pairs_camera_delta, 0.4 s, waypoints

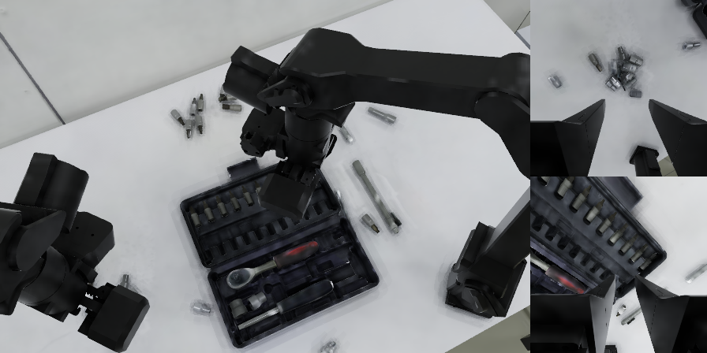R 58 -2 696, 3 45 89, 41 -82 39, 23. L -225 161 590, -1 45 89, 91 37 -18, 50. Camera 703, 0 -43 -90

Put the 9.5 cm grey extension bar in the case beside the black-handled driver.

R: position x=+47 y=-94 z=+64 rotation rx=+0.3 ry=+13.8 rz=+28.6 grip=-1 | L: rotation rx=+0.0 ry=+0.0 rz=+0.1 grip=-1
